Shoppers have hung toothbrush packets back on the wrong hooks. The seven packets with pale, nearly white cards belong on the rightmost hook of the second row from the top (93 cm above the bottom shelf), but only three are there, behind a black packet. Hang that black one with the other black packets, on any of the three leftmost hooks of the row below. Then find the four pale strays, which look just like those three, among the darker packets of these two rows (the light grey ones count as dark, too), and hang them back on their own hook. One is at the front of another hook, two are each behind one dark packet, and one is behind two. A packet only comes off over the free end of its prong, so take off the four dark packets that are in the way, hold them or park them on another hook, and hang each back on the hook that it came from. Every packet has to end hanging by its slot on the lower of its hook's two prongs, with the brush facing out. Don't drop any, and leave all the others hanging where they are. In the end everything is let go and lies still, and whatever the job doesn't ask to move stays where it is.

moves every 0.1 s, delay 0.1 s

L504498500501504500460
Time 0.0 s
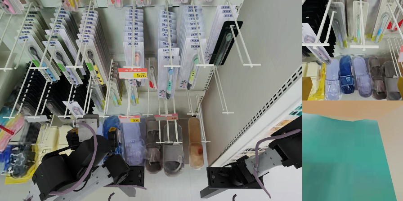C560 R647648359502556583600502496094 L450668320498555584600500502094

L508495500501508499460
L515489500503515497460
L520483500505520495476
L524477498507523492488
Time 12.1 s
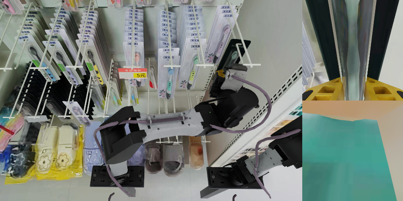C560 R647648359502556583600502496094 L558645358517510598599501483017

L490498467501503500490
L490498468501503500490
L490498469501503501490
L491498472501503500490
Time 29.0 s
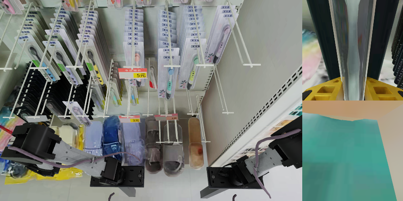C560 R647648359502556583600502496094 L373708342466512593594499534030

hold
hold
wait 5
L504499489500501501500
L507497478500503502500
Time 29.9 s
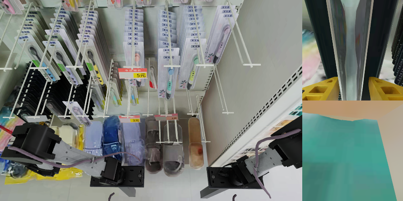C560 R647648359502556583600502496094 L374709342467512594594498534031

L506494466500502502500
L503488458500499504500
L502482465501500507500
L507465470501499507500
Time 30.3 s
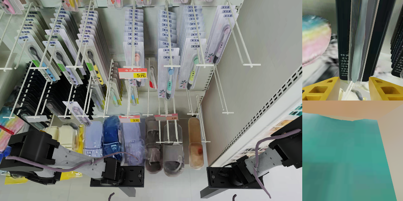C560 R647648359502556583600502496094 L374710330464513592593494537031

L514452471502499505500
L519435474502498507500
L521429479502498508500
L525430486502498507500
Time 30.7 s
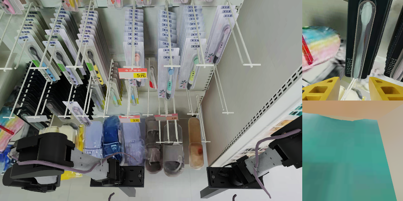C560 R647648359502556583600502496094 L380693322459512590590492542031

L526431488502497507500
L527432491502497506500
L528433492503497505500
L530435494502497505500
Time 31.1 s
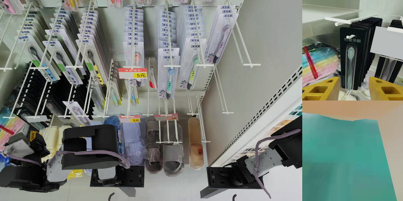C560 R647648359502556583600502496094 L389672319454509588588493547031

L531435495502496504500
L531431497502496507500
L532426498501496509500
L535430501501497506500
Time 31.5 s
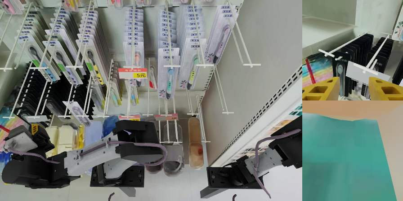C560 R647648359502556583600502496094 L398656319450506586586493550031

L538433504501497506500
L541436510500499508500
L544439514500500507500
L546443517500501506500
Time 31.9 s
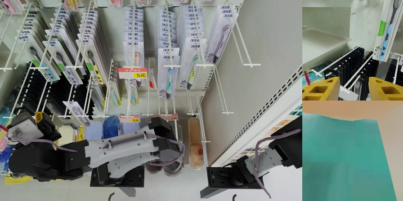C560 R647648359502556583600502496094 L410638321448504586585493552031

L548445519500502506500
L551449518500504507500
L553451517501505507500
L536467510501502506500
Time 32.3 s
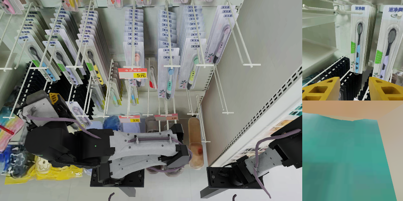C560 R647648359502556583600502496094 L427623328454502589589497546031

L520479504500500505500
L507490499500497502500
L505492499
L505492499500498503500
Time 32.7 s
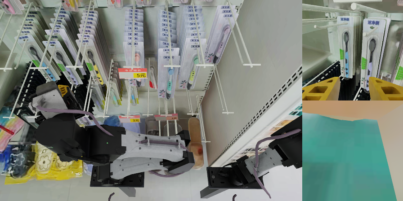C560 R647648359502556583600502496094 L431620329455501589589498545031

L505491500500499503500
L505493500
L504495500
L503498500
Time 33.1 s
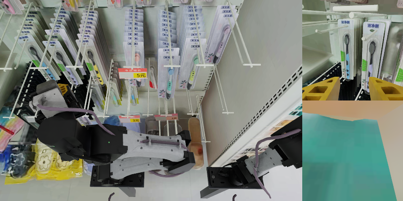C560 R647648359502556583600502496094 L432618329454500589589499546031

L502499500
hold
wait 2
L498513501
L495525501500501500500
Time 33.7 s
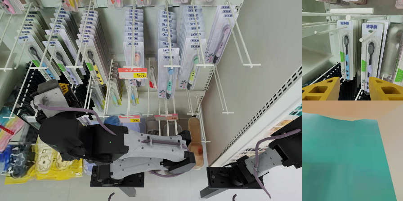C560 R647648359502556583600502496094 L432618329454500589589500546031

L490540502500502499500
L486547503500503497500
L487548504500504497500
L489543512500509498500
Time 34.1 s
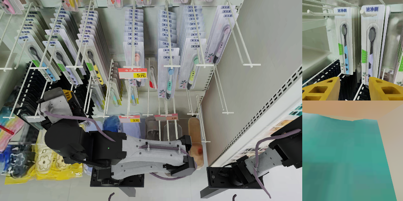C560 R647648359502556583600502496094 L430630330458499591591502542031

L492540520500514498500
L493529529500518496500
L490522534499519494500
L489516539498518494500
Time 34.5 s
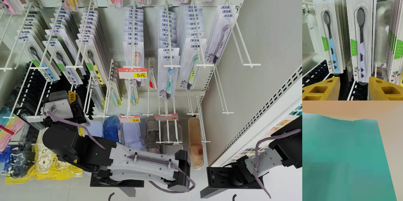C560 R647648359502556583600502496094 L430637341482498598598504518031

L491516539498516495500
L493513529498511497500
L495509523499508498500
L497506521499507499500
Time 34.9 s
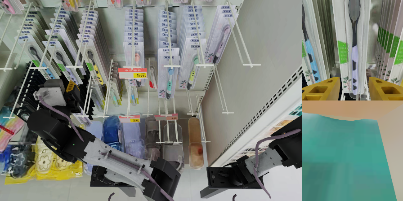C560 R647648359502556583600502496094 L428641351497501600600498503031

L500503518500507500500
L499501515500505501500
L500498513501505501500
L500498512500504501500
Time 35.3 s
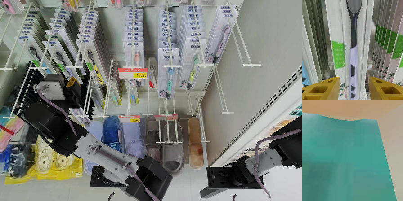C560 R647648359502556583600502496094 L428642355504501600600498496031

L499499509
L499499508500503501500
L499499509500503501500
L500500510501503501500
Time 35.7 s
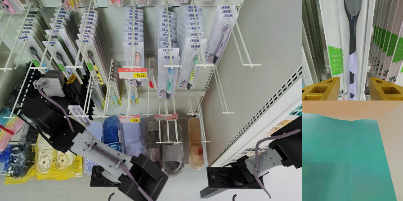C560 R647648359502556583600502496094 L428642358507502600600497493031

L501499511501504502500
L500500508
L499500505
L499498503
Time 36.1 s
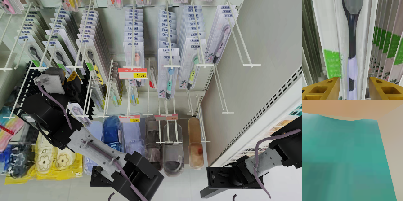C560 R647648359502556583600502496094 L428642360510501600599497490031

L500498502
L500499502
L500499502
L499499502
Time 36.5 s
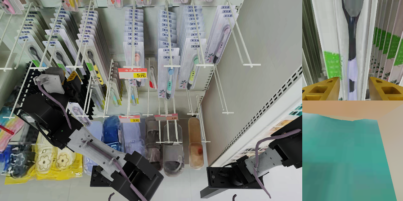C560 R647648359502556583600502496094 L428642360510501599599498490031

hold
hold
hold
hold
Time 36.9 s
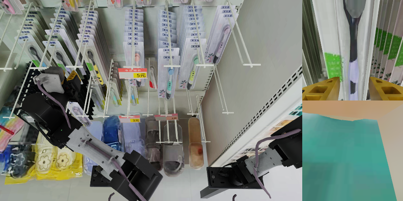C560 R647648359502556583600502496094 L428641360510501599599498490031

L500500500500500500469
L500500500500500500469
L500500500500500500483
L500500500500500500483
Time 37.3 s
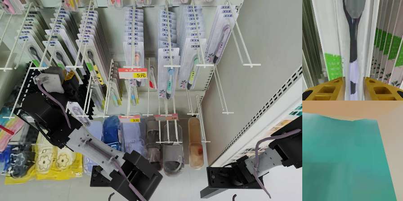C560 R647648359502556583600502496094 L428641360510501599599498490018

L500500500500500500483
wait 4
L504499496
L508498493
L508497482500497501490
L506498472500493501490
L503500465500489501490
L502503463500486500490
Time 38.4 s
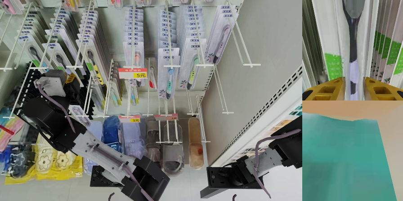C560 R647648359502556583600502496094 L430639353503501600600498497018

L502504463501484501490
L502504463501483501490
L501504465500481499490
L500505468500481498490
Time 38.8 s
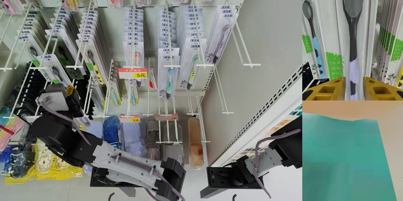C560 R647648359502556583600502496094 L430639341482500598598499518018

L499504475502483500490
L497504481504486503490
L483507490503491503490
L467513496502494500490
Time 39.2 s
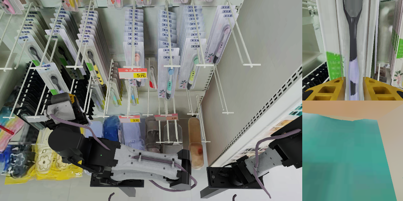C560 R647648359502556583600502496094 L430637334466495594594509534017

L462514501500498496490
L464515502499499493490
L476514501498500489490
L488509500497500489490
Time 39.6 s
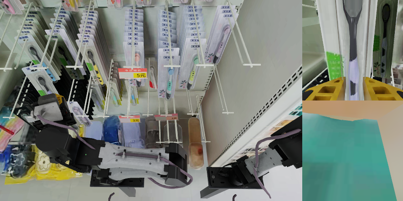C560 R647648359502556583600502496094 L419640335466497594594504534017

L490501498498498494490
L486497497499495500490
L483500496499494501490
L483501496500493500490
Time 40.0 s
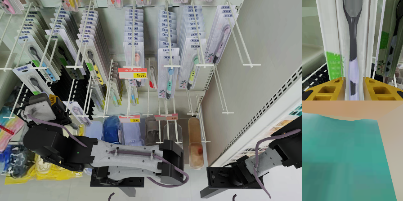C560 R647648359502556583600502496094 L415640335465501594594499535017

L486500496500493501490
L489499496500494501490
L491500499500495500490
L491499502499495500490
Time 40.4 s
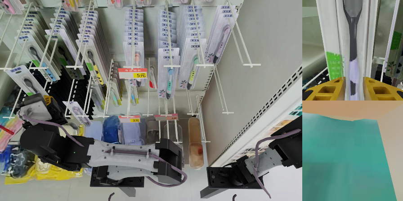C560 R647648359502556583600502496094 L412640334460500592592500540017

L492497504499494500490
L492497503499494501490
L493500500499495500490
L494502498500496499490
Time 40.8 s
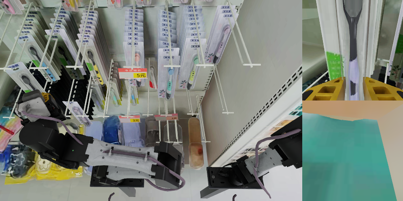C560 R647648359502556583600502496094 L410639336457500590590501543017

L497502498500497499490
L498502499
L499503499
L499503499
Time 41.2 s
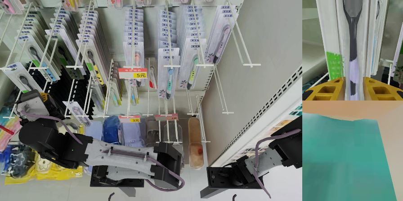C560 R647648359502556583600502496094 L409639336455501589589501545017

L499503500
L499503500
L500503500
L500503500
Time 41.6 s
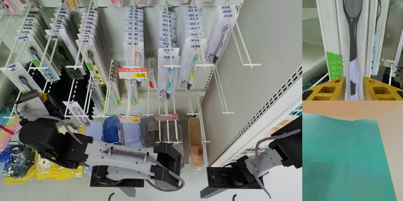C560 R647648359502556583600502496094 L409639336455501589589501545017

L500502500
L500502500
L500502500
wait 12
L500501502
L500501504
L501501506500500499490
L500501506501499498490
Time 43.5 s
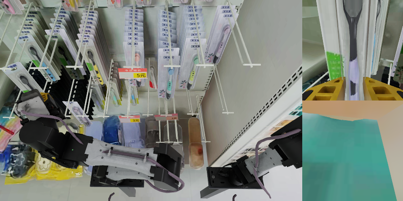C560 R647648359502556583600502496094 L410639337456501590590500544017

L501500506
L501500507501500498490
L501500505
L500500502
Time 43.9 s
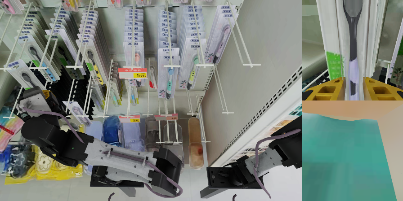C560 R647648359502556583600502496094 L410640339456502590590498544017

hold
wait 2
L500500503500502500490
L501500505500504500490
L505499509500509501490
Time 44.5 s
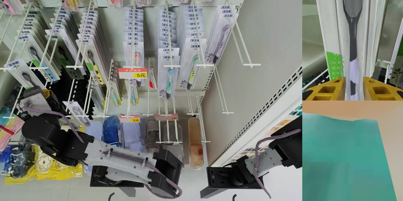C560 R647648359502556583600502496094 L410640339456502590590498544017

L508498512500514501490
L508498516500518501490
L508498517500520501490
L508498516500519501490
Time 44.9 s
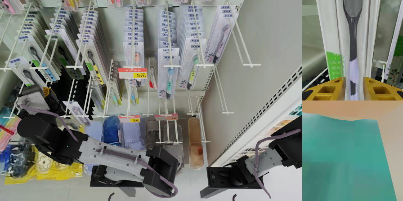C560 R647648359502556583600502496094 L410640343467501594594499533017

L507497513500516501490
L506497511500513501490
L504499510500511501490
L502499510500510501490
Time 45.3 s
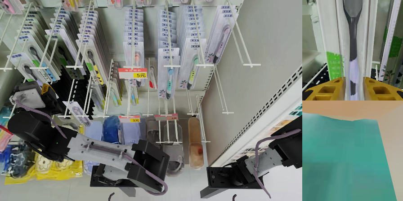C560 R647648359502556583600502496094 L409640347479501598598499521017

L501499510500510500490
L501498508499508500490
L503498505499506500490
L503498503500505501490
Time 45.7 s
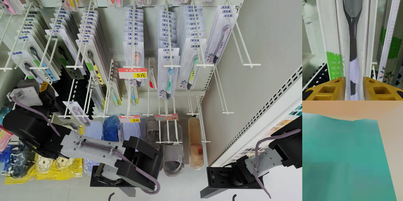C560 R647648359502556583600502496094 L408640348484501599599498516017

L503498502500504501490
L503498502500504501490
L503498501500503501490
L503498501
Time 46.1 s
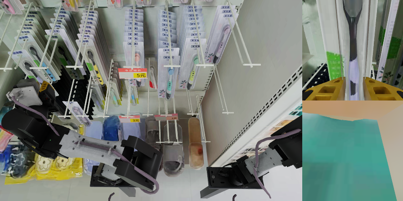C560 R647648359502556583600502496094 L409640349485501599599498515017

L503498501
L502498500
L502498500
L501498500
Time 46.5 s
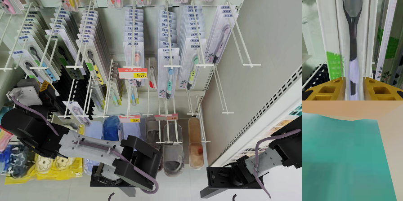C560 R647648359502556583600502496094 L409640349487501599599498513017

hold
hold
L499498500
hold
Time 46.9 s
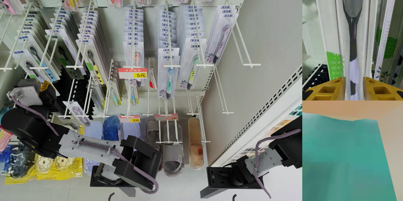C560 R647648359502556583600502496094 L409640349487501599599498513017

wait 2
L499498500
L499498500
hold
L499498499
hold
L500499500500500500514
L500499500500500500514
L500500500500500500512
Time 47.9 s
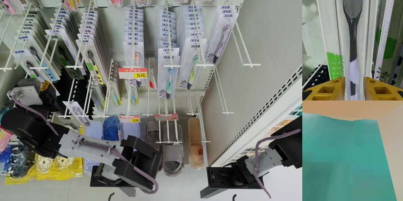C560 R647648359502556583600502496094 L410640349488501599599499512030

hold
hold
hold
hold
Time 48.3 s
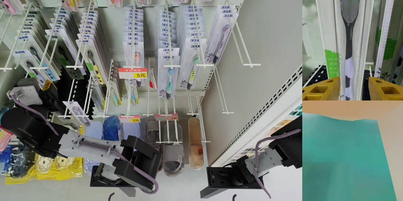C560 R647648359502556583600502496094 L410640349488501599599499512030

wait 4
L500501490500496499500
L500501481500492499500
L501499467500486500500
L502501459500481501500
L501504470500486500500
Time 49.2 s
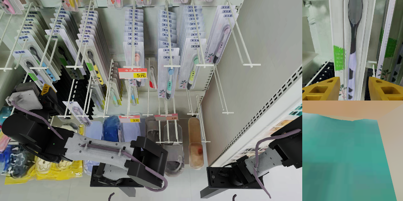C560 R647648359502556583600502496094 L410638340474501597597499526030

L504505473500486500500
L505508469500484498500
L519508477500489499500
L532506491500496501500
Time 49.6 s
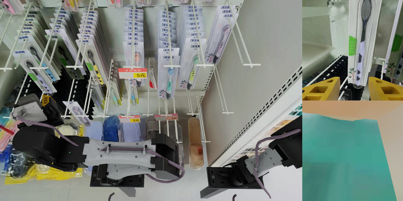C560 R647648359502556583600502496094 L413638331458501591591499542030

L537509500
L530510509500504500500
L523508517500506501500
L508511529500508498500
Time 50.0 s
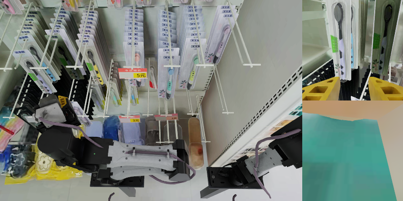C560 R647648359502556583600502496094 L426638334464499593593502536030

L497511535500507498500
L487510534500504497500
L485513534499501496500
L490512536499501497500
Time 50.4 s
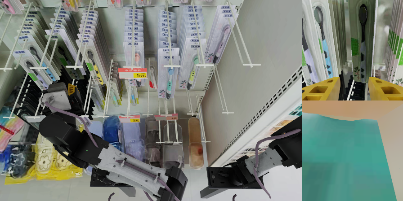C560 R647648359502556583600502496094 L428638346478499598598502522030

L493510533499500498500
L495509528499500498500
L497506522499500499500
L499504518500501499500
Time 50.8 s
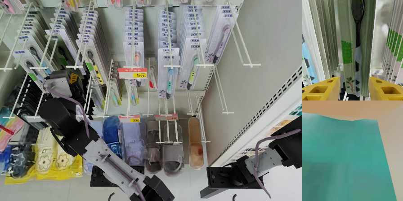C560 R647648359502556583600502496094 L428642358484502599599499516030

L499500515501501500500
L498498513501502501500
L498498511
L498495507
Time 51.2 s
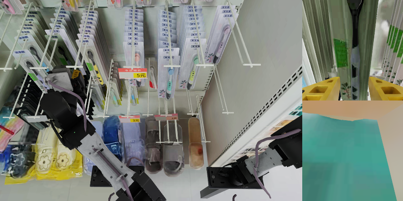C560 R647648359502556583600502496094 L428644363487504599599498513030

L499492506502501502500
L499491507503501502500
L500492508502502502500
L500492509502502501500
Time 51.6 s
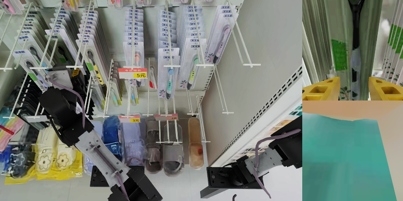C560 R647648359502556583600502496094 L428644365489503599599498511030

L500491506
L500491504
L500491501
L499492501
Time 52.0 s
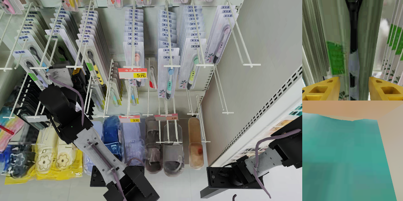C560 R647648359502556583600502496094 L428644366490503599600498510030

L499492501
L499492501
L500494500
L500496500
